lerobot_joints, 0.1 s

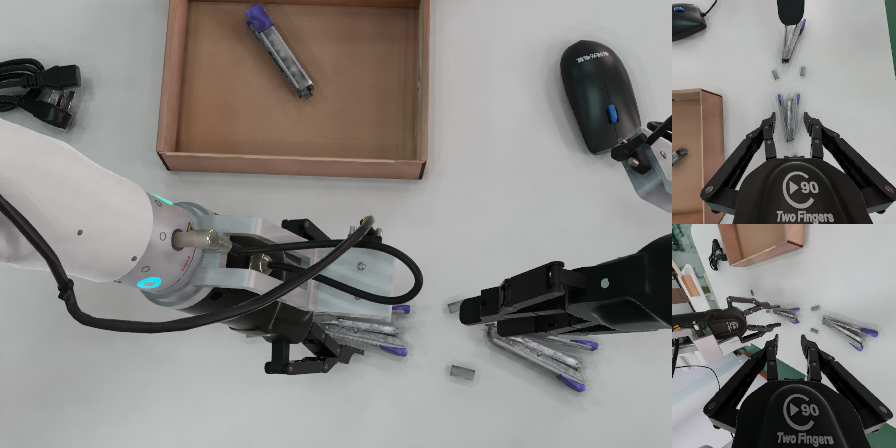R joints 99 -48 -73 49 -62 -85 99, 409 -116 118, -1 65 -76, -13 -75 -64, 40. L joints -107 71 106 -55 56 60 -18, 419 -10 41, -5 -48 -87, -99 11 0, 50. Camera 299 -2 847, 25 1 -97, 0 -100 -1
{"right_j1.pos": 98.6, "right_j2.pos": -47.9, "right_j3.pos": -72.7, "right_j4.pos": 48.6, "right_j5.pos": -62.2, "right_j6.pos": -85.4, "right_j7.pos": 99.3, "right_grip.pos": 40, "left_j1.pos": -107.5, "left_j2.pos": 71.3, "left_j3.pos": 105.7, "left_j4.pos": -54.8, "left_j5.pos": 56.0, "left_j6.pos": 59.6, "left_j7.pos": -18.3, "left_grip.pos": 50}

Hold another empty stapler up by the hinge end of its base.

{"right_j1.pos": 98.6, "right_j2.pos": -47.9, "right_j3.pos": -72.7, "right_j4.pos": 48.6, "right_j5.pos": -62.2, "right_j6.pos": -85.4, "right_j7.pos": 99.3, "right_grip.pos": 41, "left_j1.pos": -105.9, "left_j2.pos": 72.4, "left_j3.pos": 105.8, "left_j4.pos": -53.7, "left_j5.pos": 56.4, "left_j6.pos": 58.4, "left_j7.pos": -17.8, "left_grip.pos": 50}
